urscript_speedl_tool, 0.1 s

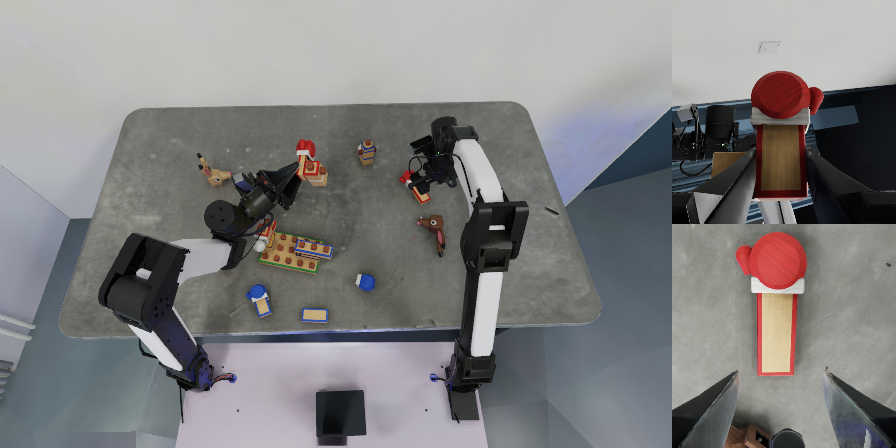R 260 847 579, -5 99 16, 88 -4 47, 53. L -79 641 481, 76 -32 57, -26 -95 -19, 31. Camera 918, 0 88 48, 100 0 0

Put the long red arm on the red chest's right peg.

speedl(in_tool([-0.007, 0.002, 0.014, 0.04, -0.10, -0.01]), a=5) # right
rq_move(101) # right
speedl(in_tool([0.000, 0.000, 0.000, 0.00, 0.00, 0.00]), a=5) # left
rq_move(255) # left
